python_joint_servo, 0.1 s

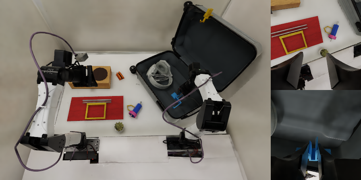R joints -7 87 69 -63 -1 49, 274 -306 122, 15 0 -99, -81 -57 -12, 18. L joints -6 73 94 -76 20 -7, 245 215 309, 50 -40 -77, -19 -92 35, 51. Camera -180 5 950, 52 -2 -86, -2 -100 2
right.servo_j([-0.118, 1.526, 1.196, -1.096, -0.017, 0.857])
right.gripper.move(0.018)
left.servo_j([-0.107, 1.277, 1.641, -1.331, 0.347, -0.128])
left.gripper.move(0.051)

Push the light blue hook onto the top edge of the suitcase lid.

right.servo_j([-0.064, 1.487, 1.291, -1.021, -0.058, 0.863])
right.gripper.move(0.001)
left.servo_j([-0.238, 1.371, 1.718, -1.344, 0.337, -0.282])
left.gripper.move(0.052)
